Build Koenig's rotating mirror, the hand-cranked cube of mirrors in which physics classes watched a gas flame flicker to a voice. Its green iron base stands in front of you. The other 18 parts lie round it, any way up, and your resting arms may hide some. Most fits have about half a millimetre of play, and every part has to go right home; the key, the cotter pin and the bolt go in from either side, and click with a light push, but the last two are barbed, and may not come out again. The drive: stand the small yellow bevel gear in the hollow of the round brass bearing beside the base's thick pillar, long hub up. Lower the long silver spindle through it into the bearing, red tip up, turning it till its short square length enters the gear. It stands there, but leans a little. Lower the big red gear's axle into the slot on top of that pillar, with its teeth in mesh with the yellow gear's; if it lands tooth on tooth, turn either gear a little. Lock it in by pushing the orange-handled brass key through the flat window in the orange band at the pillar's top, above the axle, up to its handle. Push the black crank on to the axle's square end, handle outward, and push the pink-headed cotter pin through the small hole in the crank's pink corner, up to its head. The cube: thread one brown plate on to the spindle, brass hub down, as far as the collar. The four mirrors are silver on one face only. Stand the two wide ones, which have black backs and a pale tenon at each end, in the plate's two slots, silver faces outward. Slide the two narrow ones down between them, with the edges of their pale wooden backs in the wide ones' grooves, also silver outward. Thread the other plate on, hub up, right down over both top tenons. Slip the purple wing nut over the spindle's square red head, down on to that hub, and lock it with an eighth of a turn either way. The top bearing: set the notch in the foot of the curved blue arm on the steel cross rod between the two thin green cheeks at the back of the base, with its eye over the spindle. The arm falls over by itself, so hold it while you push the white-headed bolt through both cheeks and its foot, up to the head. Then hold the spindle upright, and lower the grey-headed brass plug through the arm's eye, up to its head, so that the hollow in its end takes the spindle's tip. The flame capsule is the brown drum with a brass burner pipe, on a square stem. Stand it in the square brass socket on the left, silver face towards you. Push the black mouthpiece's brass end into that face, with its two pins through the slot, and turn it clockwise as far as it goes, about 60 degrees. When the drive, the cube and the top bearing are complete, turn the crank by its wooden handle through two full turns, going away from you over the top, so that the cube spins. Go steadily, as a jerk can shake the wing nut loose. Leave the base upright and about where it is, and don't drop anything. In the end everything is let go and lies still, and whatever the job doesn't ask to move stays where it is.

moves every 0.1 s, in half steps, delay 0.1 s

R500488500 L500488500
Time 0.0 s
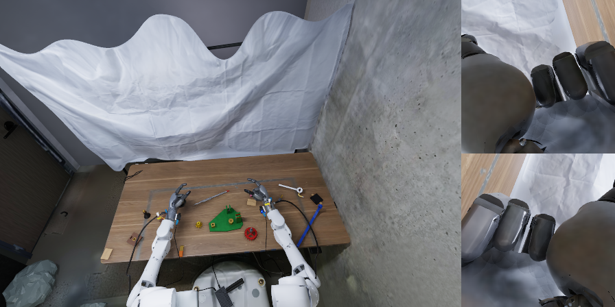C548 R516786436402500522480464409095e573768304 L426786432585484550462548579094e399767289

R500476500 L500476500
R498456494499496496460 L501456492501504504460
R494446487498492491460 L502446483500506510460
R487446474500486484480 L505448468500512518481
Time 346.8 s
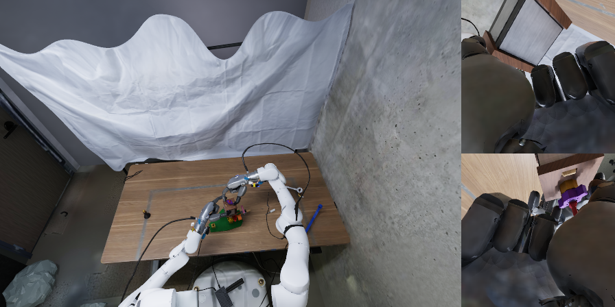C548 R491764400477586454589500455046e556724353 L486773397592527528471500596076e391764277

R505472509 L466492489
R509456514 L449488485
R531454513505500496500 L447490486
R550460508509502492500 L456494487
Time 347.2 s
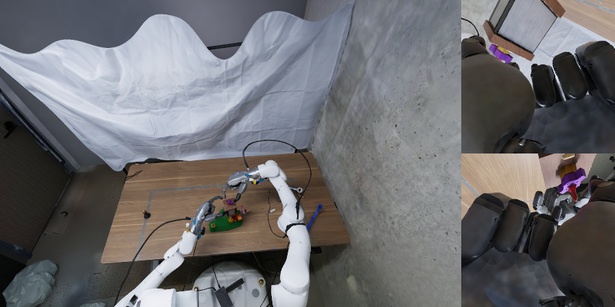C548 R492757402476586454589500454046e559721354 L479771395592527528471500596076e387761274

R568482501512504490480 L477498490
R577500494515502490480 L492502496
R575514491514502489492
R571518489514502489500e567478471
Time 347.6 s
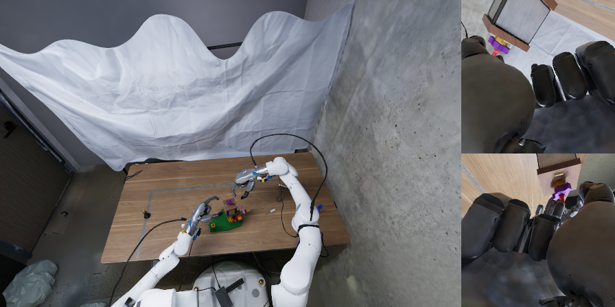C548 R504754402481591462588499453027e573717350 L475770394592527528471500596076e384758272

R572522488515502490500e564480468
R578526488515504490500
R551516492509502492500
R546520491508502494500
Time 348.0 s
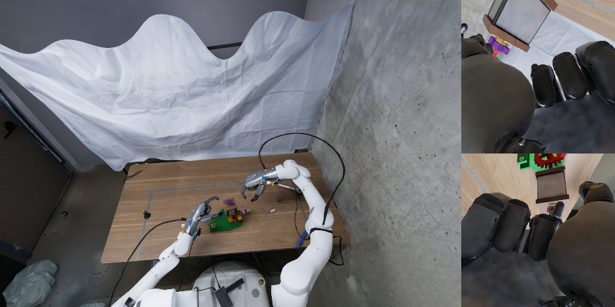C548 R518758400487595472587498451027e585714345 L475770394592527528471500596076e384758272

R555526489512502493500
R571532489514504491500
R548520492509502495500
R545522492508502494500
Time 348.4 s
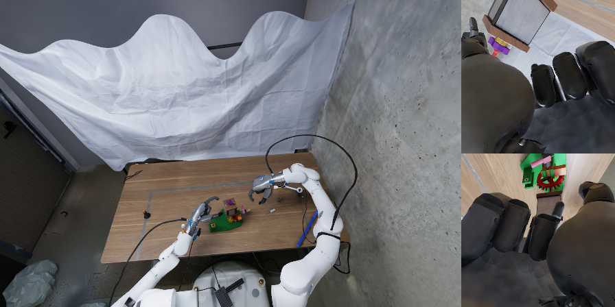C548 R528763399491598480586497449027e591714339 L475770394592527528471500596076e384758272

R554530490512502493500
R568536489514504491500
R546522491506502495500
R544524490506502495500e515518475
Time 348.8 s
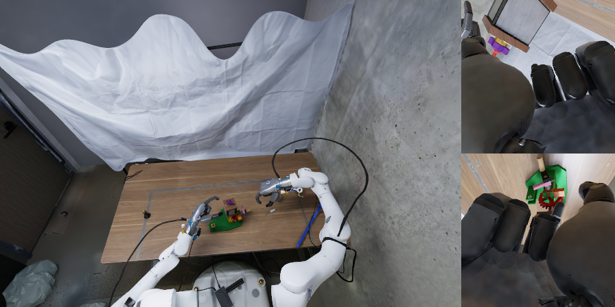C548 R538768397496599488585497448027e597715334 L475770394592527528471500596076e384758272

R555532491512502493500e523518465
R567542487514504491500
R542524489507502497500
R545524489506500495500
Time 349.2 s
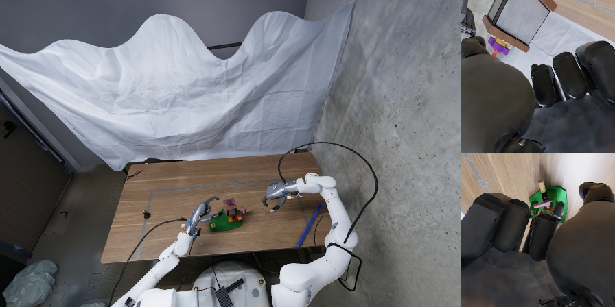C548 R548774396501600496584497446027e601716328 L475770394592527528471500596076e384758272

R556530490511500491500
R569534490512502490500
R541522493507502497500
R540528488506502495500
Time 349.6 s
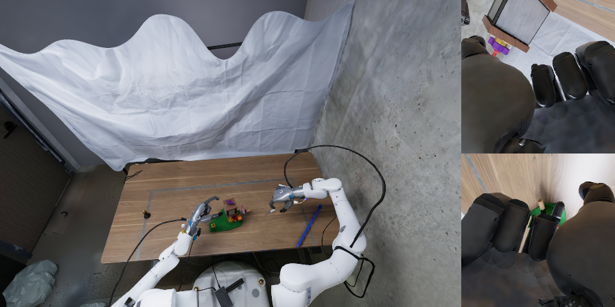C548 R558779395506600503584497445027e605712322 L475770394592527528471500596076e384758272

R552534488511502494500
R565542485512504490500
R542528489508504494500
R540530486506502495500
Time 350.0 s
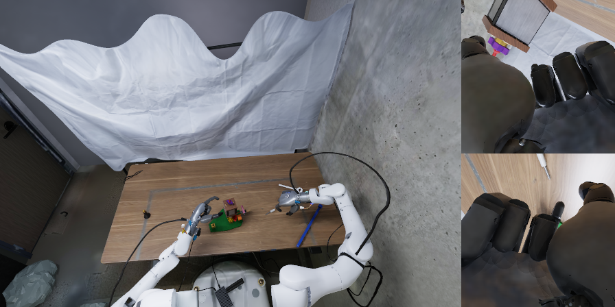C548 R568785393510599510582497443027e608712316 L475770394592527528471500596076e384758272

R552538488509502492500
R565546485511504491500
R541530487506502495500
R544532485506502492500
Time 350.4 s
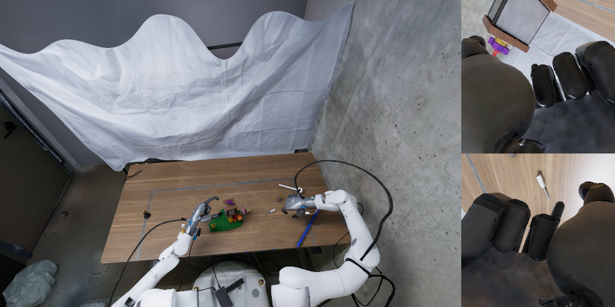C548 R577792392514597517581498442027e611711309 L475770394592527528471500596076e384758272

R552536488511502491500
R567546481510502490500
R540536483505502493500
R543538483505504493500
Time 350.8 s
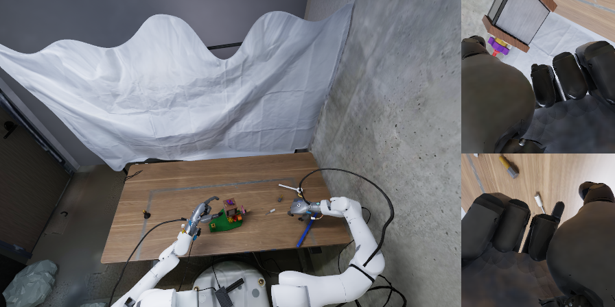C548 R587797391519595525581499441027e613711303 L475770394592527528471500596076e384758272

R555540486509504492500
R566550480509504492500
R545538479503502495500
R539534481503502495500
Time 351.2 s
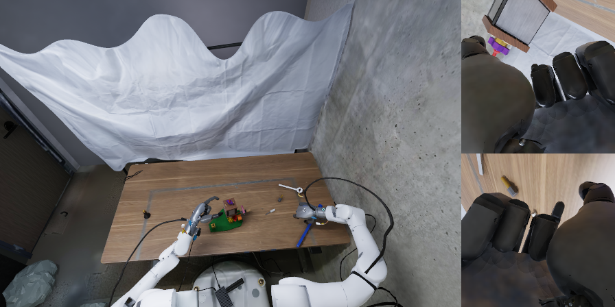C548 R596804390524592531580499440027e613713298 L475770394592527528471500596076e384758272

R539528491508502494500e502516477
R541532487505504493500
R531528485503504497500
R528522490503502497500
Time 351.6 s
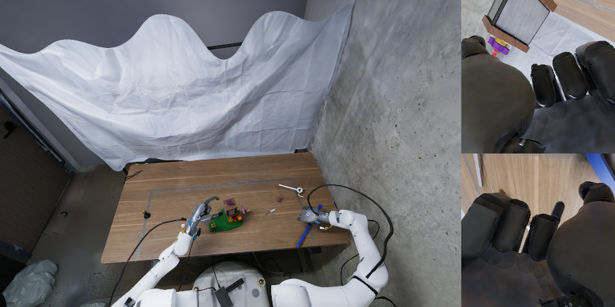C548 R603808388527590535579499439027e613716295 L475770394592527528471500596076e384758272

R524516491e499528486
R518512493503502497500e499536483
R510508500
R513510497503502497500
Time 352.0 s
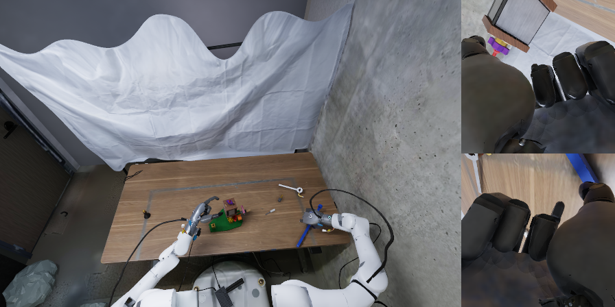C548 R607811387529588537579499438027e613720292 L475770394592527528471500596076e384758272

R516512495
R516512495e496532488
R513512494502500499500e493540488
R501500504
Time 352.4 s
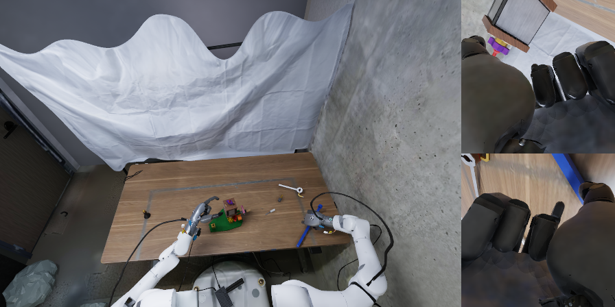C548 R610813386531587537579498439027e613722291 L475770394592527528471500596076e384758272

R498496504
hold
R500504497
R503502497
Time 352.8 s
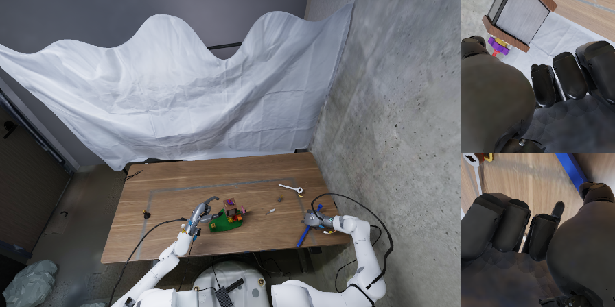C548 R610813387531587539579500438027e612725290 L475770394592527528471500596076e384758272

R503502497
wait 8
R499508498
R497516500
R494530499
R494534502498500501500e489534506
R494528502e488534504
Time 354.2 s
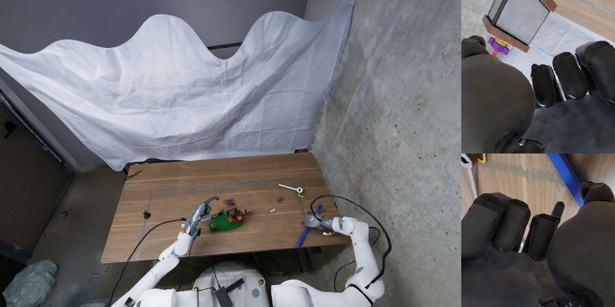C548 R610817386531587538579498438027e612727290 L475770394592527528471500596076e384758272

R492516509
R496512511
R499514508
R498512507
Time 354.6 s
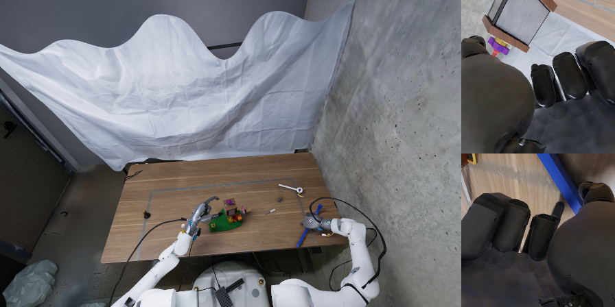C548 R610822386531588537578499438027e610732292 L475770394592527528471500596076e384758272

R499510508500500500493
R502510509500500500493
R500508510
R499504508
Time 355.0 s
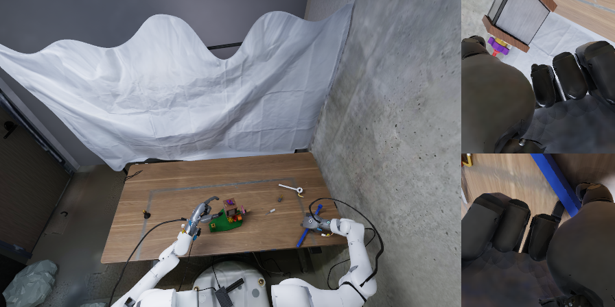C548 R610824387531588537578498438021e609733293 L475770394592527528471500596076e384758272

R499504508
R499504506502500499480
R500502503502500499480
R498500501500500500490
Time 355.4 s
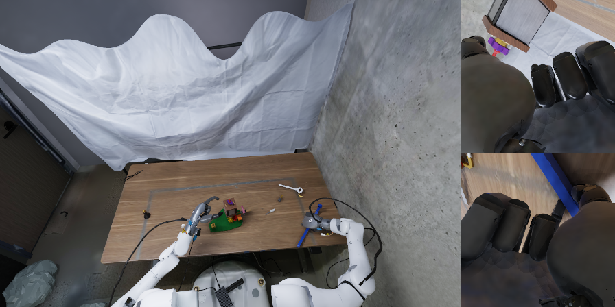C548 R610825388531588537578499438012e609733294 L475770394592527528471500596076e384758272

R497500500500500500490
R498500501500500500490
hold
hold
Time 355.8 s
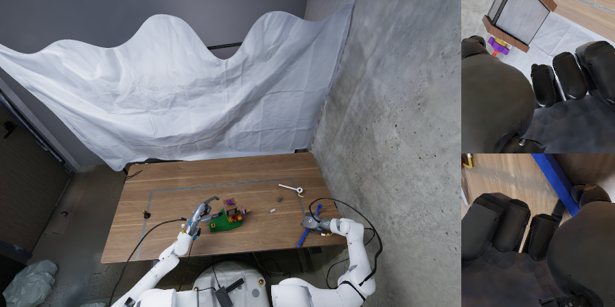C548 R610825388531588537578499438012e609733294 L475770394592527528471500596076e384758272

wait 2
R498492501 L495502504500500500460
R498484501 L492502506498500501460
R493458501 L484502515498500501474
R487438500503498500490 L478500523497500503493
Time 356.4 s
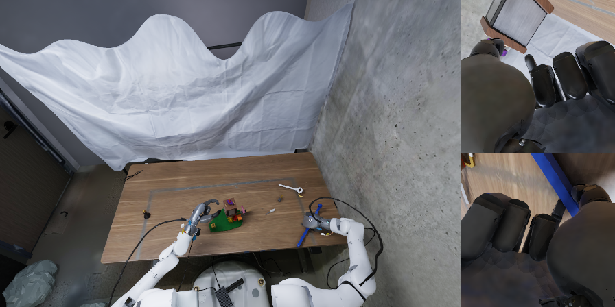C548 R610823388531588537578499438012e610732293 L474771394592528527472501596033e384758272

R472432500504494499490 L473500527
R461438496503492497490 L473500527497500503500
R457446494502492499490 L476500525
R452448495504492499490e504500476 L473500527497498505500
